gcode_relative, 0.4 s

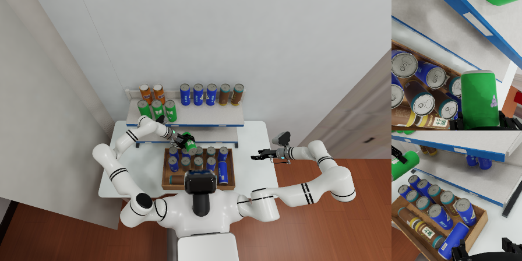R 293 -329 289, 33 53 -78, 58 -77 -28, 62. L 381 42 290, 9 -56 -82, 39 -74 55, 56. Camera -150 29 1319, 51 -2 -86, -5 -100 0

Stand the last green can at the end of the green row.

T1 G91 G1 X3.1 Y16.3 Z-13.4 A-2.8 B7.0 C-3.0 S62.0
T2 G91 G1 X8.2 Y49.1 Z28.9 A-9.0 B6.6 C10.8 S15.4
